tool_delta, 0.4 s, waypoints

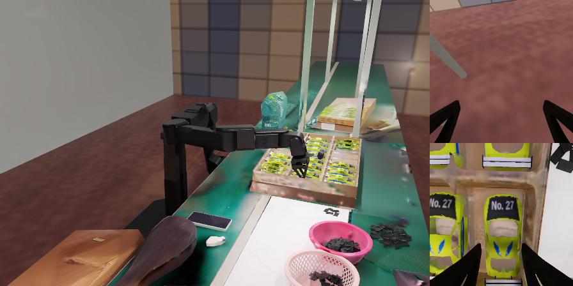R 394 713 1535, 23 97 -7, -33 1 -94, 48. L 431 1043 2080, 82 53 -22, -33 12 -93, 99. Base. Camera 815, 0 34 94, 100 0 0

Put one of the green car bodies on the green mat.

R504500501500502500501 L500500500 B500500500
